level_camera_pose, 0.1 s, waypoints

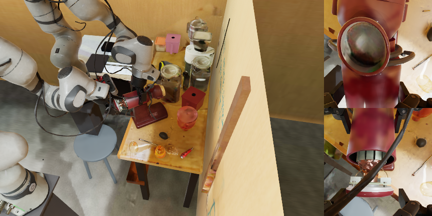R -240 909 737, 42 88 20, 44 -1 -90, 88. L -134 902 791, -16 98 -8, 44 0 -90, 88. Camera 1080, 0 78 63, 100 0 0
R440727434542588520544499410088 L467726448484598492544500410088

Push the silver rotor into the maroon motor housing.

R440727435542588520544499410048 L467725448485598492544500410048
